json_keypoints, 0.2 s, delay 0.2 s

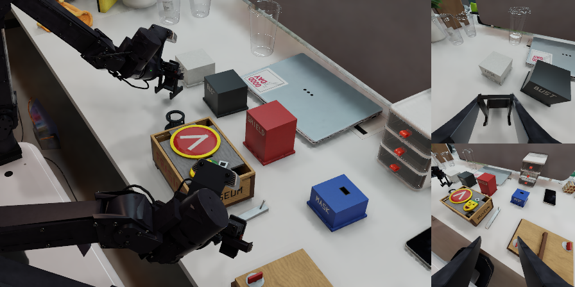R 222 -282 199, 76 37 -53, 43 -90 -1, 59. L 434 276 102, 78 37 -51, 42 -91 -1, 53. Camera -118 -784 890, 41 63 -66, 84 -55 0
{"right": {"points": [130.9, -326.0, 262.4, 205.3, -245.9, 199.1, 239.6, -317.5, 198.4]}, "left": {"points": [341.1, 232.5, 163.2, 449.7, 243.3, 101.4, 419.0, 309.3, 102.0]}}

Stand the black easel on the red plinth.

{"right": {"points": [130.9, -326.2, 262.3, 205.2, -245.7, 199.0, 239.8, -318.3, 198.3]}, "left": {"points": [347.5, 168.1, 235.4, 450.3, 183.7, 173.3, 441.1, 214.0, 173.8]}}
